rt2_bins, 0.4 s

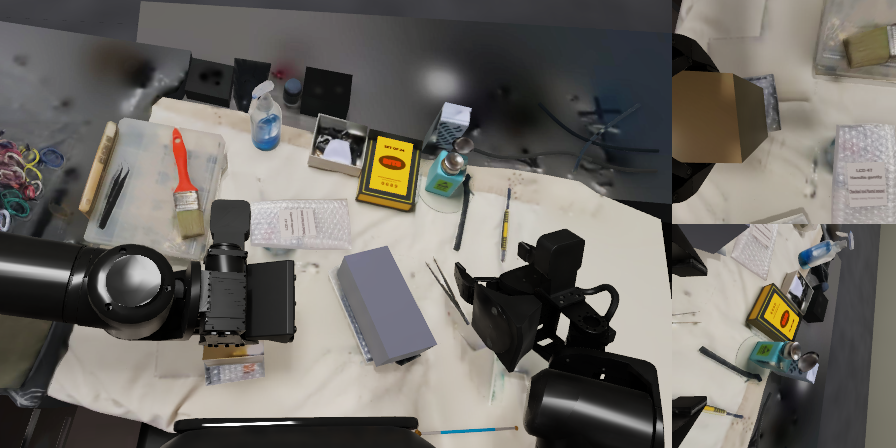R 358 -327 135, 76 23 -60, 28 -96 0, 105. L 259 52 101, 0 1 -100, -1 -100 -1, 77. Camera 150 6 846, 33 -14 -93, -4 -99 13

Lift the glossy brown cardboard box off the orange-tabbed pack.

0 128 128 128 128 128 128 0 128 129 137 128 128 128 167
